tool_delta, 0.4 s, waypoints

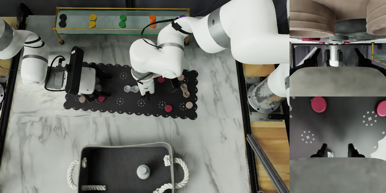R -9 933 363, -1 100 0, 26 0 -96, 39. L -139 939 382, 94 34 -2, 2 0 100, 66. Camera 978, -1 94 34, 100 1 0

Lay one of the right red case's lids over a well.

R586559500499501444501 L497500531500500500480
